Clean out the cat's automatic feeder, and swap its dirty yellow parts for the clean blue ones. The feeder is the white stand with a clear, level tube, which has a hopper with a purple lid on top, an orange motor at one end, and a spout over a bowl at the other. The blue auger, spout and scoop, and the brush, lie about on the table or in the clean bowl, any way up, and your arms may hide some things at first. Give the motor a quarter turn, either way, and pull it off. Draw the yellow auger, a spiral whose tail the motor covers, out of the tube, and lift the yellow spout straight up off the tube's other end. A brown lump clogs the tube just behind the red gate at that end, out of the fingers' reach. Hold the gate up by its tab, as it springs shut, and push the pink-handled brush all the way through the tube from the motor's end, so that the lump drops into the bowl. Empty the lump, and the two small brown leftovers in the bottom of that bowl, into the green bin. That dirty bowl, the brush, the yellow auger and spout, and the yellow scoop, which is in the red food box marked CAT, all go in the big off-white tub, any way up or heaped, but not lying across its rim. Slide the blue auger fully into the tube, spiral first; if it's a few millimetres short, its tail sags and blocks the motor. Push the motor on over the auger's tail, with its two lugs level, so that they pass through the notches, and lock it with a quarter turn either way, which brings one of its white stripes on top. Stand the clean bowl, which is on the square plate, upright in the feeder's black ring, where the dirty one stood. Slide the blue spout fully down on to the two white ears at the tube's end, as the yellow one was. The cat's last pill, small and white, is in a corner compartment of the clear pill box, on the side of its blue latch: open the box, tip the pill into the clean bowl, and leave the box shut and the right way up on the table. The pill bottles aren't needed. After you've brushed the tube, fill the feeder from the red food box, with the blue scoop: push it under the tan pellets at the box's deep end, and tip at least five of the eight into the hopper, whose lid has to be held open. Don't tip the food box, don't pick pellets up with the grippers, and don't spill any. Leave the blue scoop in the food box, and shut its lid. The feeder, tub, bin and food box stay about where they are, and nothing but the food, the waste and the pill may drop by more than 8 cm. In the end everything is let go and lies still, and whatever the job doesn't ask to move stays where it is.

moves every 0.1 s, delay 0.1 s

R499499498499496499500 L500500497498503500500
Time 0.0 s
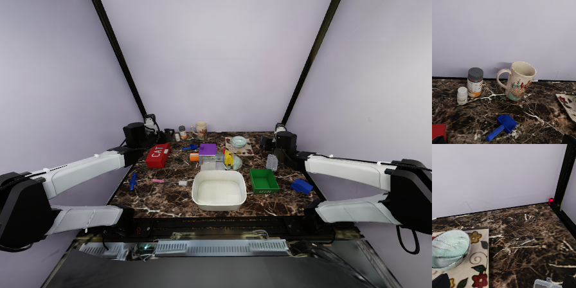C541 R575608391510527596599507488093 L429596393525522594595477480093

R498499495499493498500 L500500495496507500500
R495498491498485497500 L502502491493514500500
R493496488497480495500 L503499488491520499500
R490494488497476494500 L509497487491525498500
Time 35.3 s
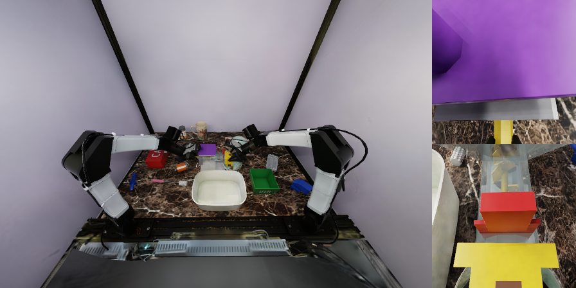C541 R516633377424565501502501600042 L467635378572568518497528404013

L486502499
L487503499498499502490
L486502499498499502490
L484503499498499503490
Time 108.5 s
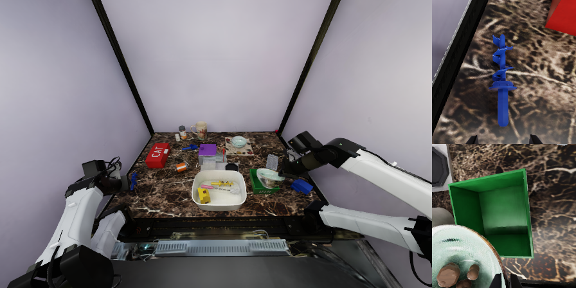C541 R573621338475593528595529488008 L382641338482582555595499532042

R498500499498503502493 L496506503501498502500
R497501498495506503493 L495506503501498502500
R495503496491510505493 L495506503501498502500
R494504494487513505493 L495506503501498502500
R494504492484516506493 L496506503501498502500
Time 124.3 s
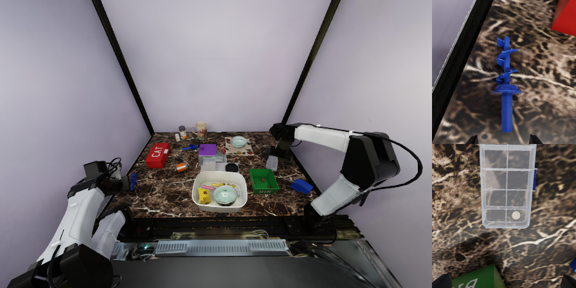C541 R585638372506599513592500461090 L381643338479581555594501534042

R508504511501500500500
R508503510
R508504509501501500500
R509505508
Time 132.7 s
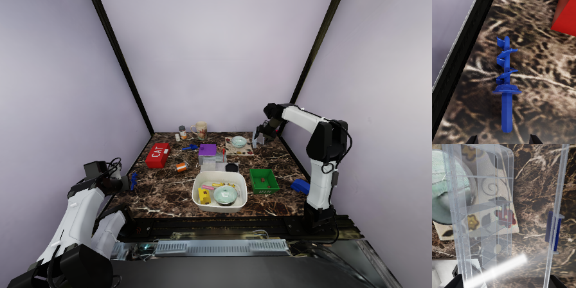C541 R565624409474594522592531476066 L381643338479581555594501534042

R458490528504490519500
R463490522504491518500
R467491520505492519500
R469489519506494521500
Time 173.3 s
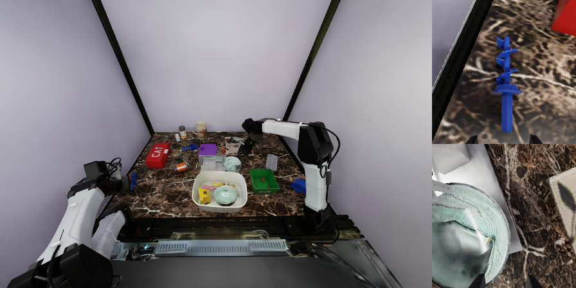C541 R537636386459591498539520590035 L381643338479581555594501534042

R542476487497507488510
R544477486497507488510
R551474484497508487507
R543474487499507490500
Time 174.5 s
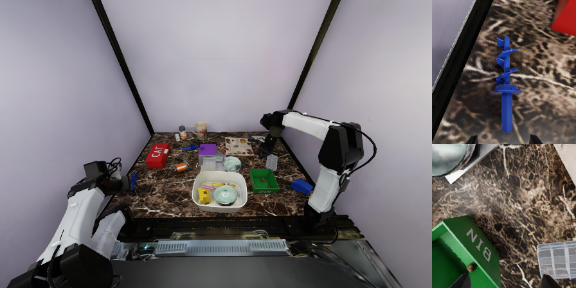C541 R567628375484598494559515579059 L381643338479581555594501534042

R544495475495504488508
R544497474495503488508
R550500469493503486506
R542497475495502489500
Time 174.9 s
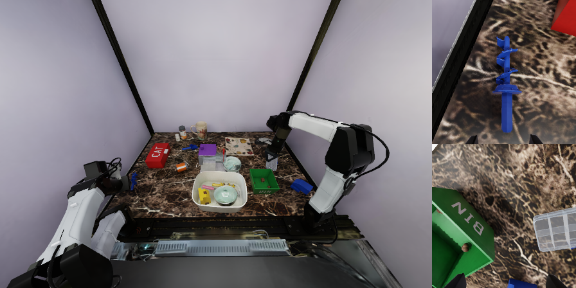C541 R579629369493599491566512575067 L381643338479581555594501534042

R541498475495502488507
R542501473494501488507
R548505468492502486505
R540501474493501488500
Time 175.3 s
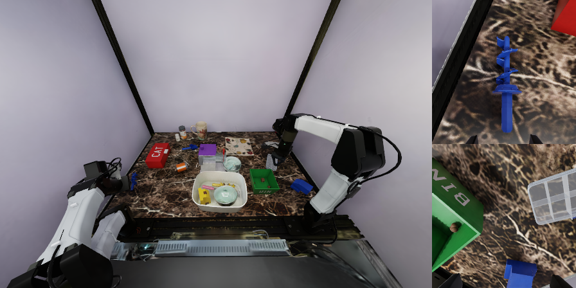C541 R589632364501599487570509571074 L381643338479581555594501534042

R540502474493501487500
R539505473492501487500
R542508469491502486500
R537505475492502488500
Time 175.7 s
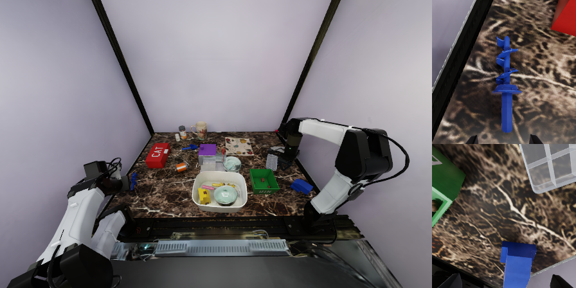C541 R597635358508598481573508568074 L381643338479581555594501534042

R532504480493501488500
R527504484494500489500
R525506484494500489500
R523505485494500490500
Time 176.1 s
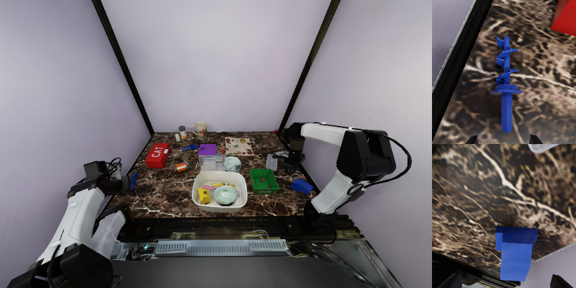C541 R603638354515596475575505566074 L381643338479581555594501534042

R521503487494501491500
R519502488494501491500
R516500489495501493500
R515502489494501493500
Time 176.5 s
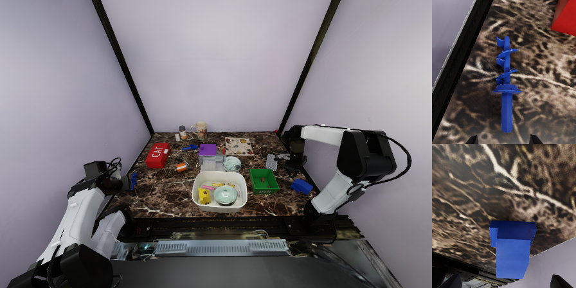C541 R606640353520595474575503566074 L381643338479581555594501534042

R515503489493501493500
R515504488493502492500
R514504488492502492500
R513502489493502493500
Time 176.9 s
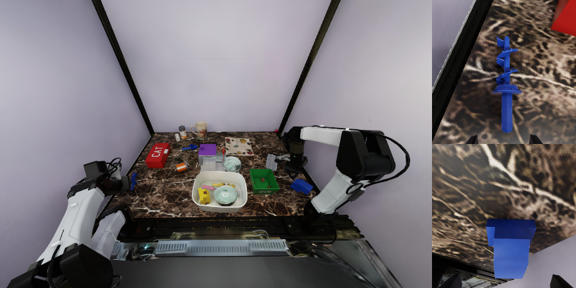C541 R607641352522593472576502565074 L381643338479581555594501534042

R512500491494501494500
R511499491495500495500
R510498491495500495500
R510498491495500496500
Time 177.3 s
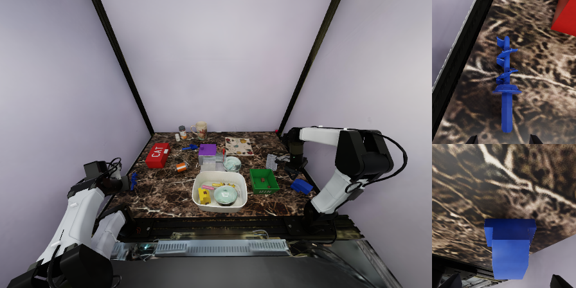C541 R607642352523593471576501565074 L381643338479581555594501534042

R510497491495500496500
R510497491495500496500
R509497491495500496500
R509497491495500496500
R510497491495500496500
R510497491495500496500
R509497491495500496500
R509497491495500496500
R512506490495501496500
R514514489495501497500
R516521488495502497500
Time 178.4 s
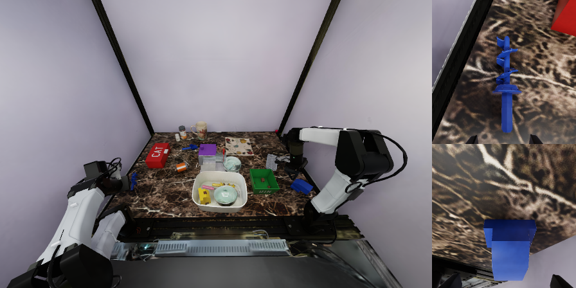C541 R608644351523593471577501564074 L381643338479581555594501534042

R516521489496501498500
R514518492497500498500
R512514492497499498500
R511511493497498498500
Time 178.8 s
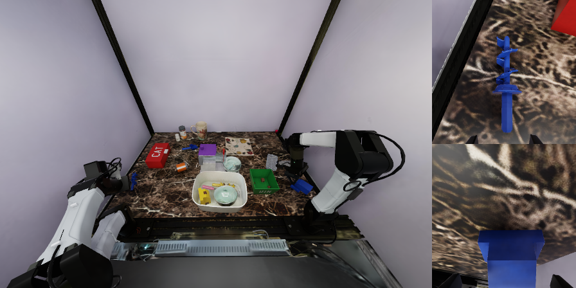C541 R610650349522593470579501561074 L381643338479581555594501534042

R511510492496498497500
R511507491495498497500
R511506491495498497500
R511506490495498497500
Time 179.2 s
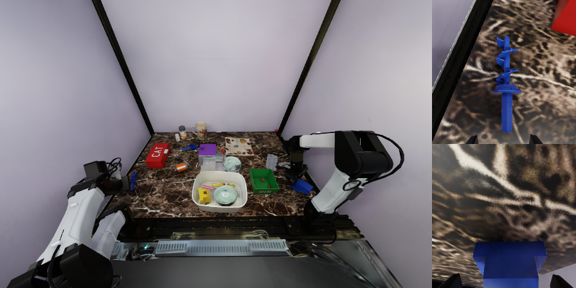C541 R610653349522593471579500561074 L381643338479581555594501534042

R512507489495498497500
R512505489494498497500
R511503491494498497500
R510500492494497497500
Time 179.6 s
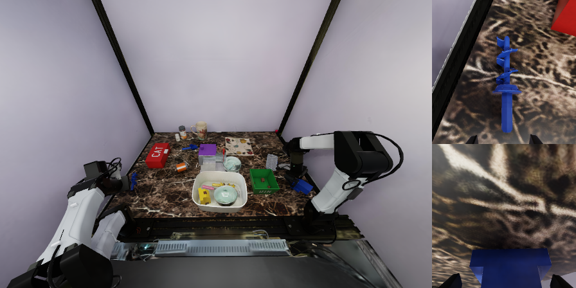C541 R611655348522593471579500561074 L381643338479581555594501534042

R509499491494497497500
R509498491494497497500
R509498490494498497500
R509498490494498497500
R509498490494498497500
R509498490494498497500
R509498490494498497500
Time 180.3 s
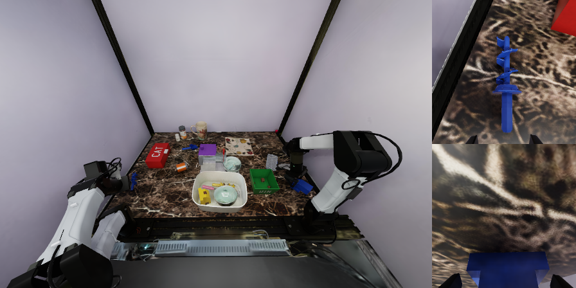C541 R611656349522593472579500561074 L381643338479581555594501534042

R508498490494498498500
R506498490495498498500
R503498492496499499500
R501498494497499500500
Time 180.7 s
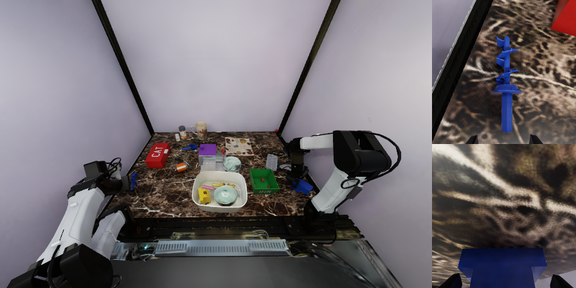C541 R613656347524592470578500562074 L381643338479581555594501534042

R500497495
R500497495
R500497496
R500497496
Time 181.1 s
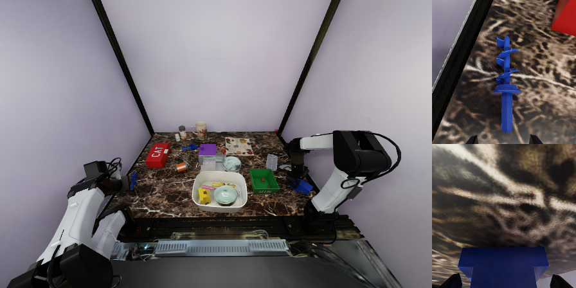C541 R613656347524592469578501563074 L381643338479581555594501534042

R500497496
R500497496
R500497496
R500498497
R500498498
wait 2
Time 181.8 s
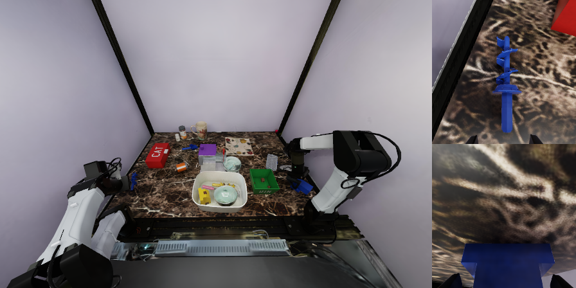C541 R613655346524591467578502563074 L381643338479581555594501534042

R500499501500500500492
R500499501500500500492
R500499501500500500484
R500499502500500500484
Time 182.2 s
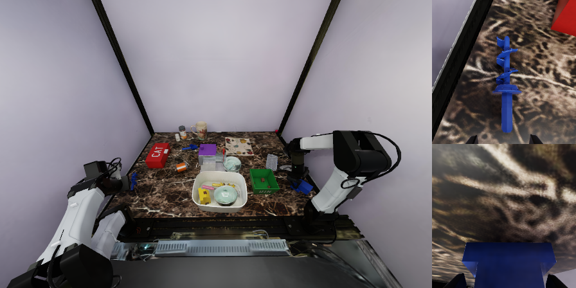C541 R613655346524591467578502563063 L381643338479581555594501534042

R500499502501500500484
R500499502501500500484
R500499502501500500484
R500500502501500500484
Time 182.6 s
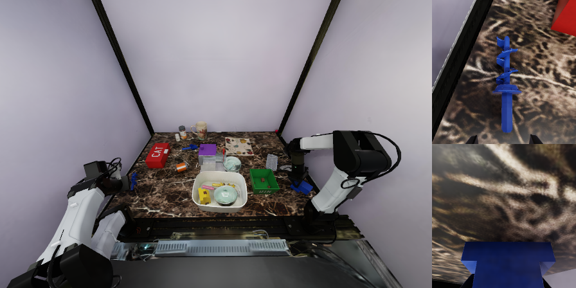C541 R613655346524591467578502563042 L381643338479581555594501534042

R500500502501500500484
R500500502501500500492
R500500502501500500492
R500500502501500500492
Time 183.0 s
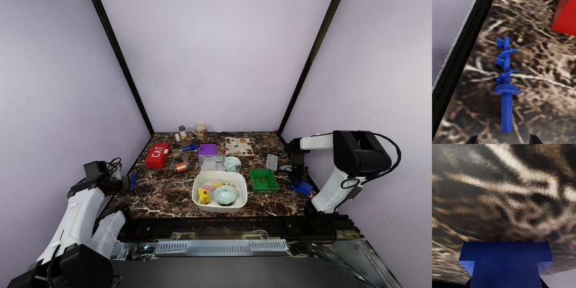C541 R613655346524591467578502563042 L381643338479581555594501534042

R500500502
R500500502
R500500502
R500500502
R500500502
R500500502
R500500502
R500500502
R500500502
R500500502
R500500502
R500500502
R500488502502499501490
R499476502502499503490
R494457504506495509490
R488440505508493516490
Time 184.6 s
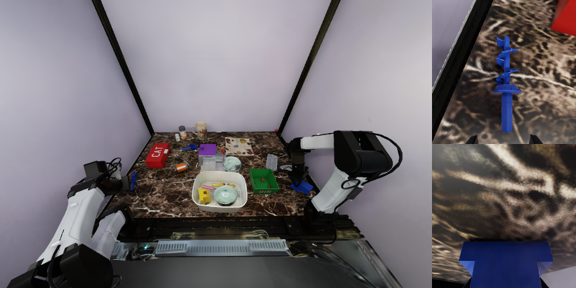C541 R614652347524592469577501564042 L381643338479581555594501534042

R476434504509490521490
R466436501508488525490
R453444500506487527490
R444450501505486528490
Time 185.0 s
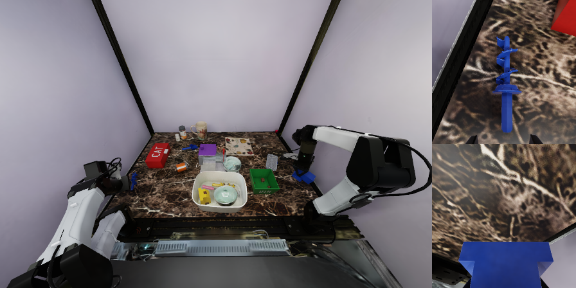C541 R609633352510598485571504571042 L381643338479581555594501534042

R434454506506486528490
R426456509507486529490
R429462509507488527490
R435468508506491525490
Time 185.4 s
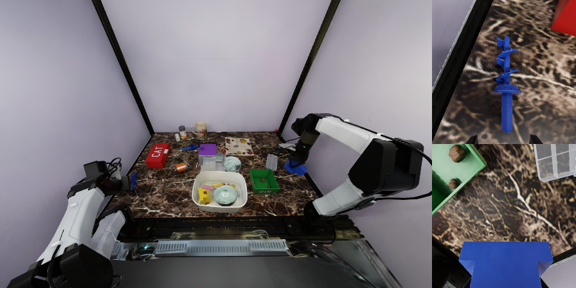C541 R592621357490599494558511581042 L381643338479581555594501534042

R441474507505493522490
R454480505503496518490
R454482507503496518490
R452483510503496518490
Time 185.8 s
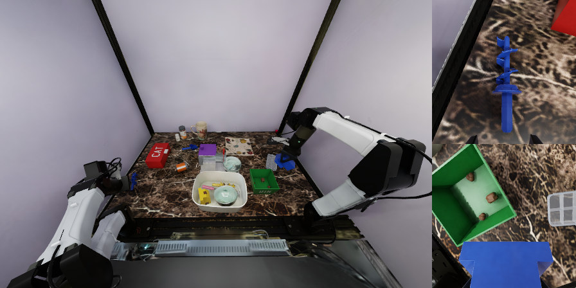C541 R580615358476597497549514586042 L381643338479581555594501534042

R445482513504495519490
R451484514504496517490
R450485516505496518490
R449484517506496519490
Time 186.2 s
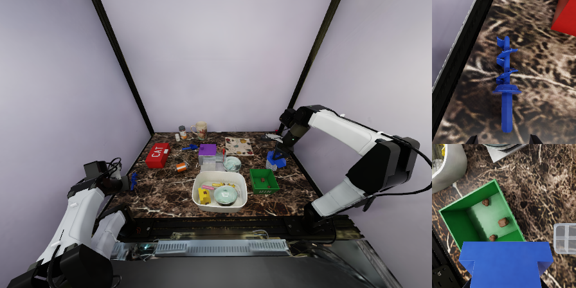C541 R569612360466594498542517589042 L381643338479581555594501534042

R443483519507495521490
R449484516506496519490
R448484518506496520490
R447484519507495521490
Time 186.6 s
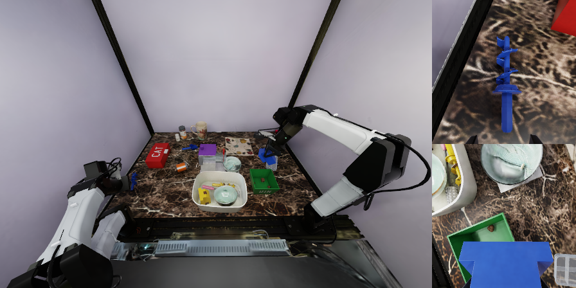C541 R559611364456590501537517592042 L381643338479581555594501534042

R441483521508494523490
R436484521509492525490
R435484521510491526490
R440486519509492525490
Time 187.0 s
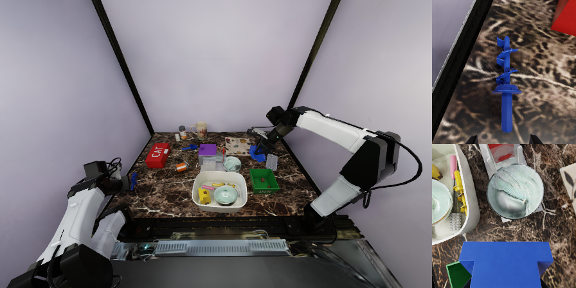C541 R546610369444582505529514595042 L381643338479581555594501534042

R440490518509491526490
R440495516509489527490
R451496512507490524490
R453497510508489525490
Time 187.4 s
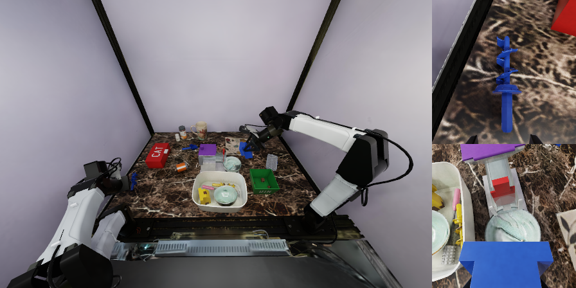C541 R533611374430571507520510597042 L381643338479581555594501534042

R456496509509488527490
R462494506508489524490
R465497504508488524490
R469497502510487525490
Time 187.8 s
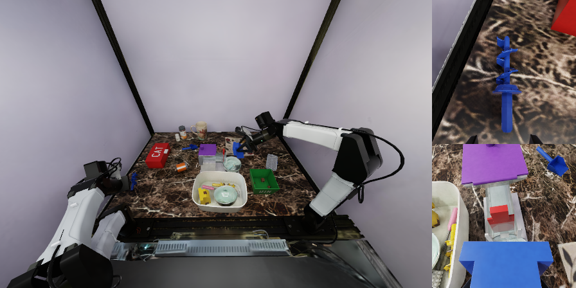C541 R525614377420560507513507599042 L381643338479581555594501534042

R475496499508489522490
R477497498506490518490
R479494498505492515490
R481495496504492513490
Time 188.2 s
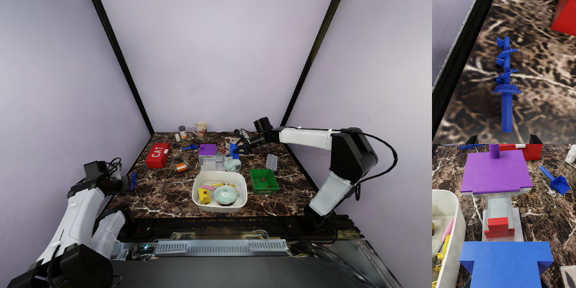C541 R521616378413549506508502600042 L381643338479581555594501534042

R483498494502493511490
R483501493501493509490
R483501492500494508490
R484501491500494507490
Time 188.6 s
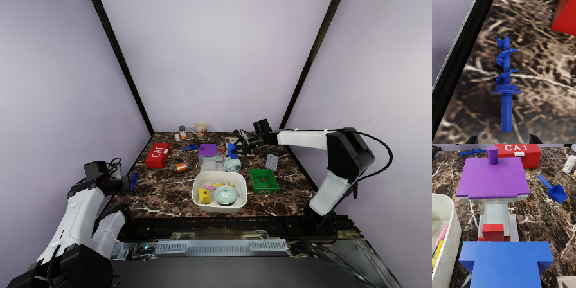C541 R520618379411546506507499600042 L381643338479581555594501534042

R485501491499494507490
R487499492499494506490
R489497492499495506490
R490496491499495506490
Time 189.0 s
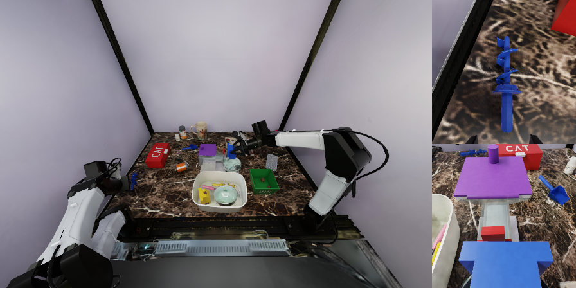C541 R518620379411545506506499600042 L381643338479581555594501534042

R490495491499495506490
R490495491499494506490
R490495490499494506490
R490495490499494506490
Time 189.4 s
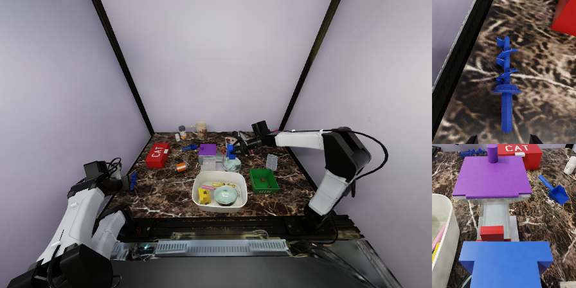C541 R518620379411545506506499600042 L381643338479581555594501534042

R490495490499494506490
R490495490499494506490
R490495490499494506490
R492496491499495505490
R494497494499496504490
R497498497
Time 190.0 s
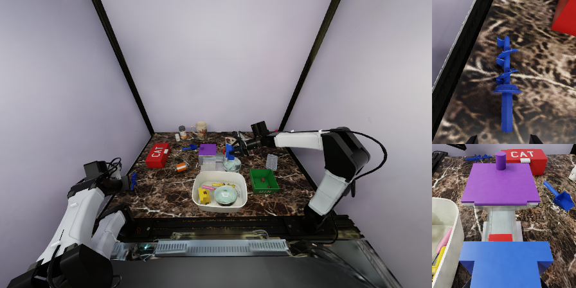C541 R516619377409541502503500600042 L381643338479581555594501534042

R499498499
hold
hold
hold
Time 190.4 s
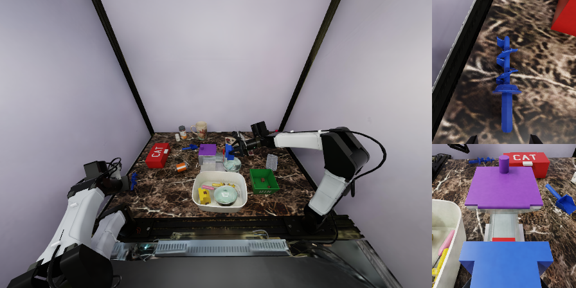C541 R516618377408540501502500600042 L381643338479581555594501534042

hold
R500502499
R500504499
R500506499
R500507499
R499507499
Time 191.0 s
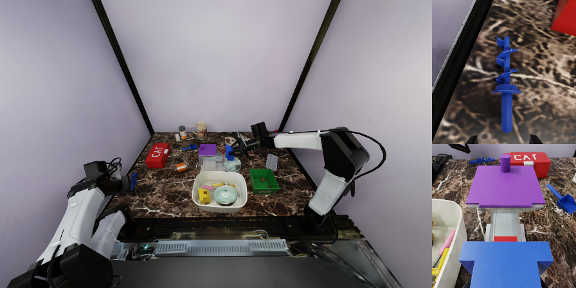C541 R516620377408540501502500600042 L381643338479581555594501534042

R499507499
R499507499
R498508500
R499509500
